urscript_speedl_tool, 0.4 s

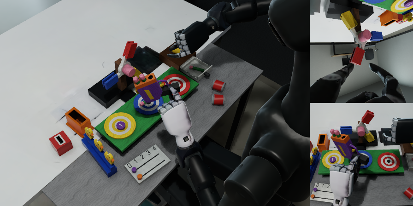R 53 783 846, -89 44 10, -18 -14 -97, 26, tips 12 97 168, 13 142 186, -2 93 119, -22 96 123, -41 100 123. L 52 814 696, -12 -6 99, -8 -99 -8, 28, tips 31 107 165, 32 157 173, 30 105 106, 50 108 102, 68 113 99. Camera 1036, 0 78 62, 100 0 0

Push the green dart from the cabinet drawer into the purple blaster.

speedl(in_tool([0.109, -0.111, 0.007, 0.23, 0.30, 0.17]), a=5) # right
rq_move(166) # right
set_thumb([0.000, 0.000, 0.000]) # right
set_index([0.000, 0.000, 0.000]) # right
set_middle([0.000, 0.000, 0.000]) # right
set_ring([0.000, 0.000, 0.000]) # right
set_little([0.000, 0.000, 0.000]) # right
speedl(in_tool([0.000, 0.000, 0.000, 0.00, 0.00, 0.00]), a=5) # left
rq_move(243) # left
set_thumb([0.000, 0.000, 0.000]) # left
set_index([0.000, 0.000, 0.000]) # left
set_middle([0.000, 0.000, 0.000]) # left
set_ring([0.000, 0.000, 0.000]) # left
set_little([0.000, 0.000, 0.000]) # left
